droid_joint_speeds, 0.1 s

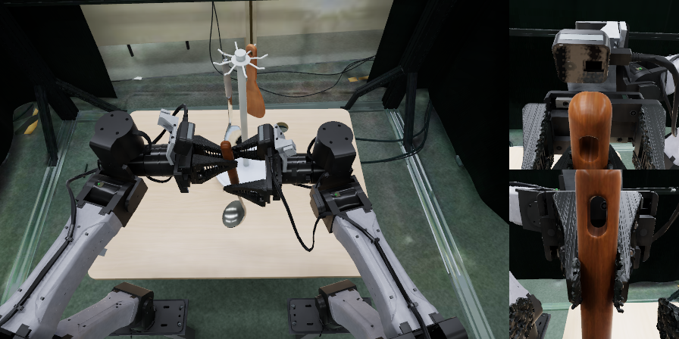R joints 15 59 49 9 -76 0, 205 -4 369, 0 100 -1, 100 0 -2, 80. L joints -18 62 56 5 72 -1, 207 -5 399, 0 -100 0, -100 0 1, 18. Camera -101 -47 861, 53 0 -85, -1 -100 -1

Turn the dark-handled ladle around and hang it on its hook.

[-0.45, -0.10, -0.02, -0.11, -0.28, -0.03, 0.00, 0.00, 0.00, 0.00, 0.00, 0.00, 0.00, 1.00]
